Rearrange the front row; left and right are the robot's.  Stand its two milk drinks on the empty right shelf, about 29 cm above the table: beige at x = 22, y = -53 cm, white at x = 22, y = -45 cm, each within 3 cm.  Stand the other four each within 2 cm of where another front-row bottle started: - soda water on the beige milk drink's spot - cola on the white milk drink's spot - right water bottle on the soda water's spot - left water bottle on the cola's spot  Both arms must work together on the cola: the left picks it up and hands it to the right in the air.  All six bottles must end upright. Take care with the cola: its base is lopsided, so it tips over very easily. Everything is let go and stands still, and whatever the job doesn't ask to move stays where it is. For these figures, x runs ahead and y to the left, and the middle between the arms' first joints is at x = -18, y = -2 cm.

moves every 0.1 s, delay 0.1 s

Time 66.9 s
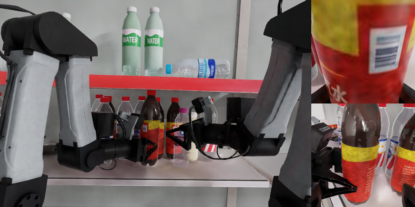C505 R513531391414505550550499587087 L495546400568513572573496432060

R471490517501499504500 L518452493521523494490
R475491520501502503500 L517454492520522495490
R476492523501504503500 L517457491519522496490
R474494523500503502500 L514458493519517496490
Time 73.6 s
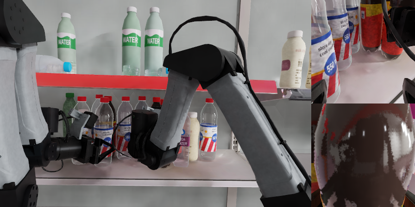C505 R508539418540498592592497460071 L461545393560517578579498439081

R498497500
R498497500
R498497500
R498497499
R498497499
R499497500
R499497500
R498497504
R497497508
R497497511
R497500513
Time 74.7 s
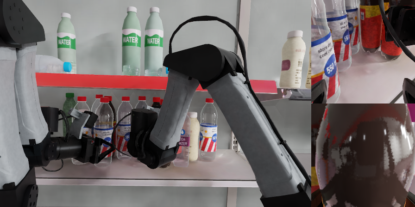C505 R507538419540498592592498460071 L461545393560517578579498439081

R497504509
R496506505498499498500
R496506501497499498500
R496506500497499498500
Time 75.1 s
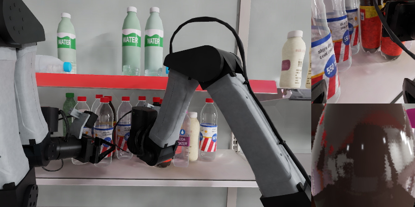C505 R508537420542497591591500458071 L461545393560516578579499439081

R496506499498499498500
R497505498
R498504497 L500498499500497499500
R499504496 L500496498501495499500
R499504496498499499505 L496498499499487498500
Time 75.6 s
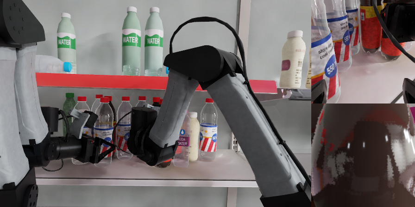C505 R508537420542498591591499458071 L461545393560516578580499439081

R499504495498499499505 L493499501497482498500
R499503495 L488497504496476499500
R500502494 L483497507495472500500
R500500493 L480498508495469499500
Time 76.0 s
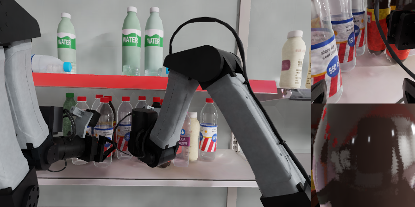C505 R508539420540498591591497460075 L462542393550515585587500450081

R500499493 L477504508494469499500
R500498494 L477510506493474498500
R500496495 L477508505494477499500
R500495495 L479504505497480499500
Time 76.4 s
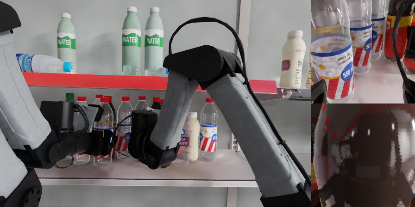C505 R508540419540499592592496460075 L459540395530516594595500470081

R501495494 L483499504500482499500
R501495494 L485496505501482499500
R501495494 L487496504501486499500
R501494495501501502510 L487496505501487499500
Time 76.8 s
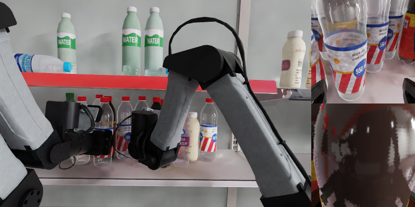C505 R508540419539499592592495461075 L457541395517518597599500483081

R501494495501501502510 L486495506501486499500
R501493495501502502505 L491495505501489499500
R501493495501502502500 L493492505502492499500
R501493495502502503500 L493491505502494498500
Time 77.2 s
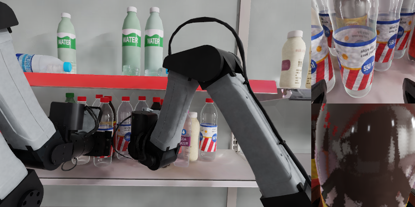C505 R507540418539499592592495461084 L455542396508519598600501491081

R502493496502502503500 L495491504502496498500
R502493496502502503500 L496492504502497498500
R502493496501502502500 L497492504502497498500
R502493496501502502500 L497492504502497498500
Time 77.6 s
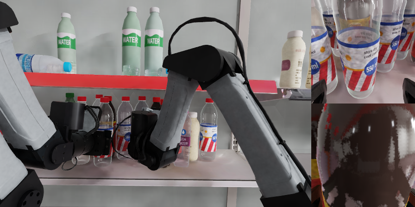C505 R507540418539499592592495461084 L454542396506519598600501493081

R502493496501502502500 L497492504502497498500
R502493496501502502500 L497492504502497498500
R502494496501502502500 L497492504502497498500
R502493496501502502500 L497494503502498499500
R502495496 L498495502
R502496497 L498496502
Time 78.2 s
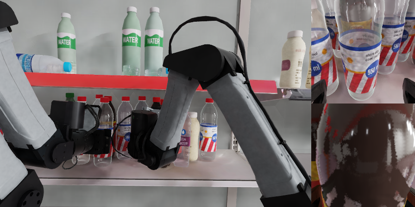C505 R507540418539499592592496461084 L454541396505518598600501494081

R502496497 L499495502
R502497497 L498495502
R502497497 L499495502
R501497497 L498495502
R501497497 L499495502
R501497497 L498495502
R502497497 L498495502
R501497497 L498495502
R501497497 L499495502
R501497498 L499495502
R500498498 L499495502
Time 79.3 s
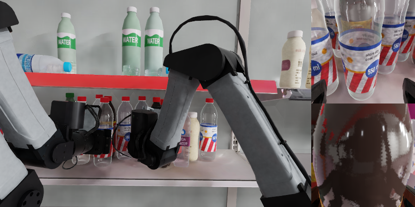C505 R508539418540499591591496460084 L454541396505518598600501494081

R500498498 L498495502
R500498499 L498495502
R500498499 L498495502
R499498499 L499495502
R499498499 L499495502
R500498499 L499495502
R499498499 L498495502
R499498499 L498495502
R500498499 L499496502
R499498499 L499496501
R499498499 L499496501
R494497488 L499491512505499498500
R489497478498500501500 L500486523509500498500
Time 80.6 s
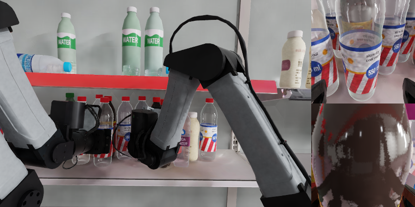C505 R508539417541499591591496459084 L454540397505517598600501495081

R485497470497498501500 L501490535509501498500
R485497468497497501500 L500492541509501498500
R493500479 L502485529510501498500
R498505477496492500500 L503485526509502499500
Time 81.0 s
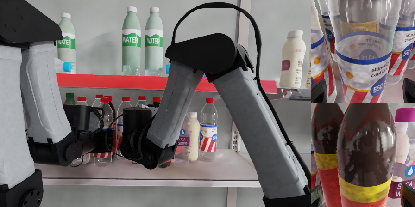C505 R503537409537501593593497463084 L453543407504517599600500496081

R500506471495485501500 L503488524506502499500
R510505468493479502500 L502497526
R515502472493475505500 L502503522500501501500
R511503485495482504500 L501504511
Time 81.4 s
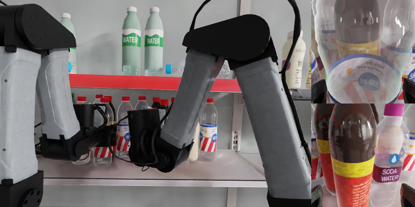C505 R507538399525505597597495476084 L454541416504511599600499496081

R513507490494481502500 L501502505499501501460
R519511493492480499500 L500502501499501501460
R523512491492481498500 L501502500499501501460
R523508492493481499500 L500488501503501500460
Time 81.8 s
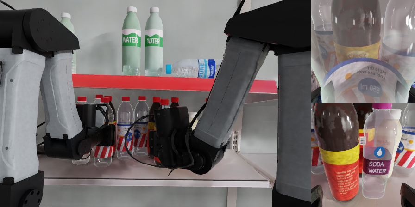C505 R516539394509512599600496492084 L454541418504511599600499496064

R521510492492479499500 L500475502507501500460
R527515490491478497500 L500462503510501499490
R515512492492481497500 L500460503511501499490
R512510494493481497500 L500456503513501499490
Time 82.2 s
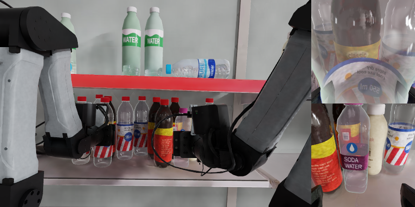C505 R530539392497516599600499503084 L454541418505512599600499495064

R515509495494480498500 L500451504516500498490
R524508494495481498500 L500447504517500498490
R519505494496482498500 L502445501518503498490
R509504495496480498500 L504442497518507499490
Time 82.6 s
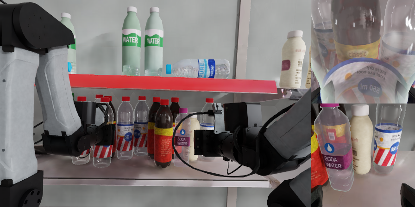C505 R542538391488517598599500512084 L454541417505515599600500495064

R497507495496482498500 L514441494520515499490
R490508496496485498500 L523441490522521500490
R484506497497488499500 L537446491522525500490
R488503498498492499500 L548448493522528501490
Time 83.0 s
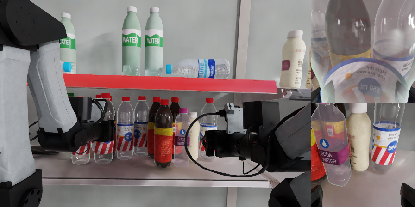C505 R545538391479519596598500522084 L456537416516513598599498484064

R492502499499495499500 L542446496523523500490
R495501500500496499500 L545444499524522499490
R496499500500497499500 L548441502525523499490
R496499501500497499500 L539439504526518498490
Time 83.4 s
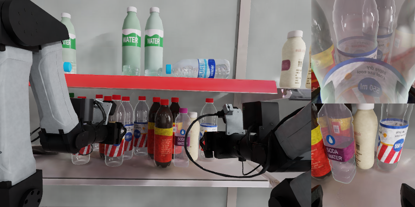C505 R544539390475520595597501525084 L468538414537513592593497463064

R496500501 L539440505525519498490
R496499501 L539444506524520498490
R496499501 L538449508522520499490
R497499501 L535453508520520499490
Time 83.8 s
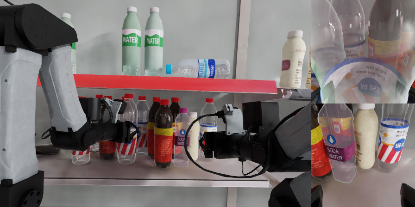C505 R544539390475521595597501525084 L478537416552510585585498448064

R497499501 L527456506519516498490
R497499501 L521459506518514498490
R497499501 L517461506517512499490
R497499501 L514460507517511499490
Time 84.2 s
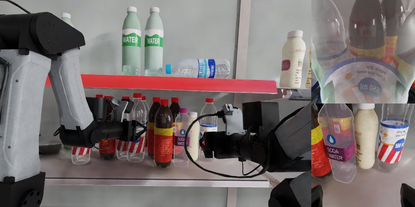C505 R544539390475521595597501525084 L485536418564509577577498436064

R497499501 L511456508520509498490
R497499501 L509455507522508498490
R498498501 L506466504520506498490
R499497501 L503472501519504498490
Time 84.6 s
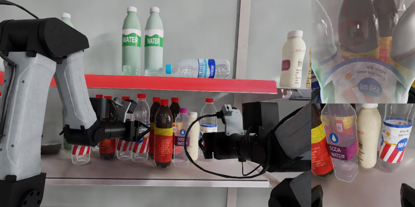C505 R543540390474521594596500527084 L488537419569509572572498431064

R500497501 L501477501516502498490
R500497502 L500479501513501498490
R500497502 L500479500511501499490
R500497502 L500480500510501499490
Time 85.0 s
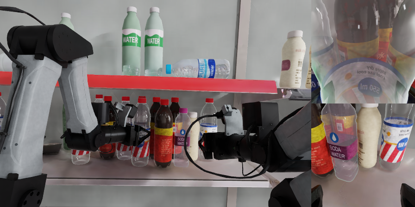C505 R543540390473521594596500527084 L489541420570509571571498430064

R500497502 L499485500508500499490
R499496502 L499489499506500500490
R499495501 L499492499505500500490
R500495502 L499495499504500500490
R501495502 L498498499503500500490
R500495502 L498501499501500501490
R499495502 L498503498
R500495502 L498503498500500501514
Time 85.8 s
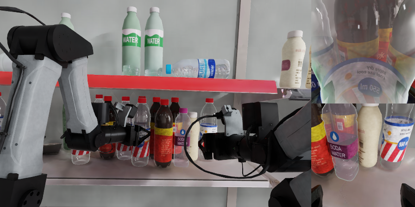C505 R543540390473522594596500528084 L489541420570509571571498430064

R501495502 L498503499500499501513
R500495502 L498503499500499501512
R499495502 L498503499
R500495502 L498504498
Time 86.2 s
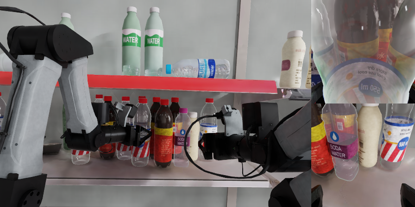C505 R543540390473522594596500528084 L489541420570509571571498430076

R501495502 L498504498
R501495502 L498504498
R500495502 L498504498
R500495502 L498504498
R500495502 L498504498
R500495502 L498504498
R500495502 L498504498
R500495502 L499504498
R500495502 L499502499
R500495502
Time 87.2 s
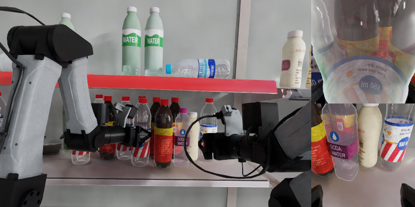C505 R543540390473522594596500528084 L488541419570510571571499430076

R500495502
R500495502
R500495502 L494497493500501501500
R501495502 L488493487
R501495502 L482491480500500502500
R500495502 L482488477500500502500
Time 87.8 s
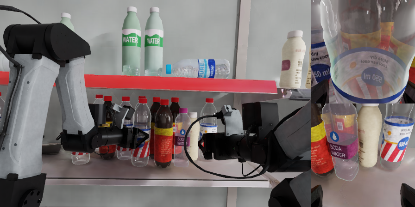C505 R543540390473522594596500528084 L485542417568511572573499431076

R500495502 L477492476499496501500
R500495502 L471498476498491501500
R500495502 L472501479497489500500
R500495502 L469501482498488500500
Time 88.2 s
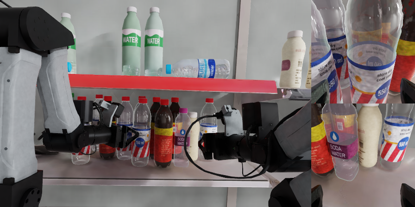C505 R543540390473522594596500528084 L476539410563512576577500436076

R501495502 L466499484498487500500
R501495502 L462501483497486500500
R500495502 L461500483497487500506
R499495502 L461501484497489500506
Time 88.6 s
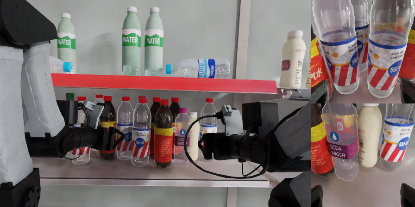C505 R543540390473522594596500528084 L464539404551513585586500449078

R499495502 L464503485497491500500
R500495502 L465503489497493500500
R501495502 L466502493497494500500
R501495502 L465500496498494500500
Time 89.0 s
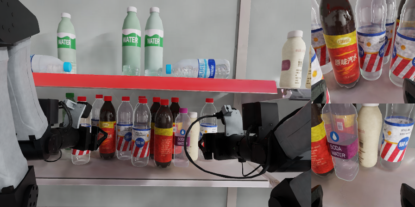C505 R543540390473522594596500528084 L449538400537513592593501463082

R500495502 L469501499498496500500
R500495502 L474500502498498499500
R500495502 L479499505499500499500
R500495502 L484499507499500499500
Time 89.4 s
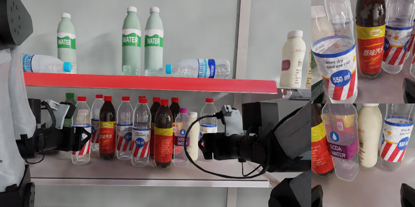C505 R543540390473522594596500528084 L437539399528515595596500472082

R500495502 L488499506
R500495502 L493496505
R500495502 L493496505500501500500
R500495502 L495496505
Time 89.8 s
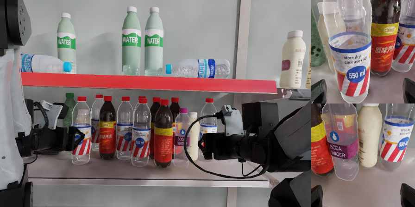C505 R543540390473522594596500528084 L432540400525516595597499474082

R500495502 L494498505
R500495502 L493499505499501499500
R500495502 L493500505
R500495502 L495499504499501499500
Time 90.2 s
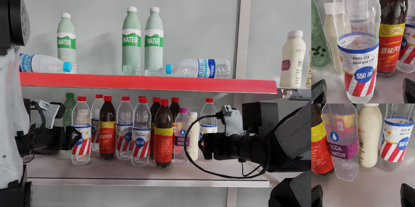C505 R543540390473522594596500528084 L429540401524516596597499476082

R500496501 L497498504
R499497501 L500497504
L501497503
L501497503
